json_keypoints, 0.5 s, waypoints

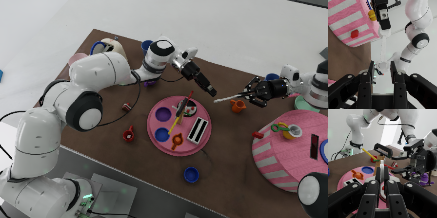R 594 -158 244, -51 86 -6, 83 51 24, 8. L 582 -54 218, -48 -87 -7, -36 13 93, 32. Camera 151 -4 859, 40 16 -90, 36 -93 -1
{"right": {"points": [654.9, -261.2, 251.4, 582.3, -165.3, 240.4, 605.0, -151.3, 247.0]}, "left": {"points": [639.7, 51.1, 226.6, 572.4, -50.3, 242.7, 591.0, -56.9, 194.2]}}

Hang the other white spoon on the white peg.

{"right": {"points": [652.6, -243.9, 249.3, 579.8, -148.6, 239.3, 596.0, -137.8, 243.8]}, "left": {"points": [645.8, 58.0, 229.7, 579.6, -43.5, 248.9, 597.7, -51.2, 200.8]}}
